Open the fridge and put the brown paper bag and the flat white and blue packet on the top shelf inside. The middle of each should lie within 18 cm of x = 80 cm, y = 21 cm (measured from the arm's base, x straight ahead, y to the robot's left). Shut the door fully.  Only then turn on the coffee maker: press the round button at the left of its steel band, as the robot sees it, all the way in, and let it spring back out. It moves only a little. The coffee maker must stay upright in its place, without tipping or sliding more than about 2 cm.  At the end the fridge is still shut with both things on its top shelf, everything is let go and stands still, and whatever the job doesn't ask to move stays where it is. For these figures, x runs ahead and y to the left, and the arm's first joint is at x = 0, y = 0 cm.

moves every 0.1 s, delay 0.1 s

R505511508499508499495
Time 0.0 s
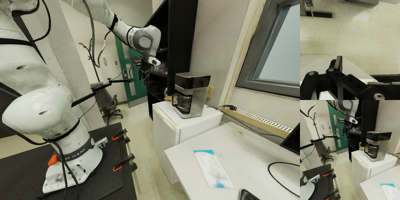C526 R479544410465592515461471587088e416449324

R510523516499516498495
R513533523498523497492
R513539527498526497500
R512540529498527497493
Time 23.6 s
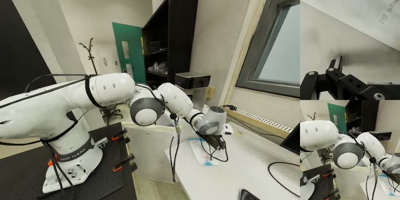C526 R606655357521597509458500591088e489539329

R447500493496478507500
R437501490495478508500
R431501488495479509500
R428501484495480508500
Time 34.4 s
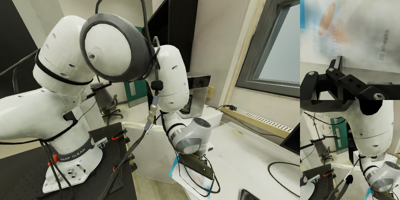C526 R548653321498600500415498553088e483496311

R501504493500496498500
R502503495500496498500
R502503495500496498500
R502503495500497498500
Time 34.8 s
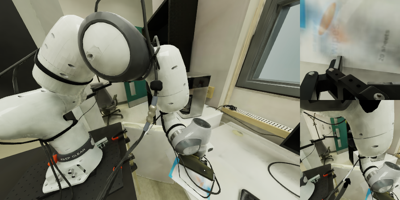C526 R548653320498600500414499551088e483496311

R502503496
R501504497
R501504499
R500504500
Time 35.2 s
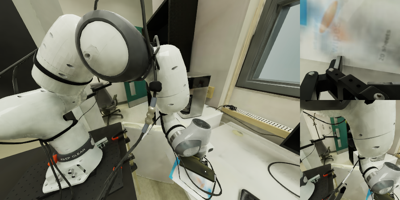C526 R548653319500600500413500549088e483496310

R500504500
R500504500
R500504500
R500504500
R500504500
R500504500
R500504500
R501498502
R503493504500502500500
R508494511500505500500
R513494516500508500500
R516495519500509500500
R518496522500510500500
R517498522500509501500
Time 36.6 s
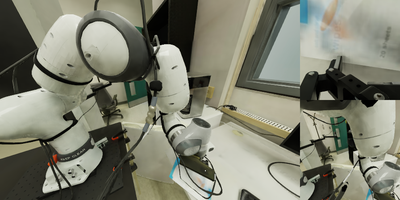C526 R550652321501600500415501553088e483496311

R515501520500509502500
R514502518500508502500
R512502515500507502500
R510505512500506501500
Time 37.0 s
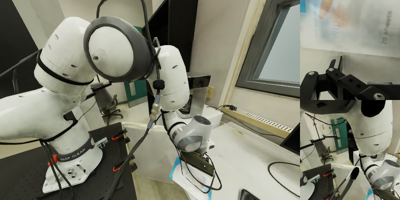C526 R553652324501600500417501556088e484497313

R508507510500505501500
R506508509500505501500
R507506508500505501500
R508504508500504501500
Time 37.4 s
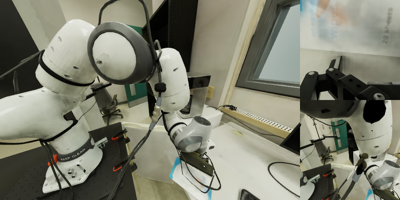C526 R553654324500600500418500557088e484498313

R509501508500504501500
R508501508500504501500
R507501508500504501500
R507501508500504501500
